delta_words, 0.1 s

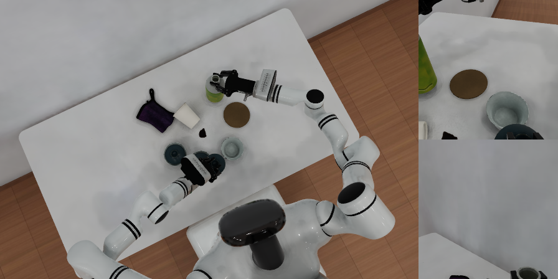R 18 1198 372, -92 24 29, 30 0 95, 26. L 14 1272 98, 51 74 43, 65 0 -76, 26. Camera 1402, 0 99 14, 100 0 0

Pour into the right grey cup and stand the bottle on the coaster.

R right 13 up 9 near 27 tipaway 4 ccw 1 tipright 1 close 11 L right 0 tipaway 0 close 11
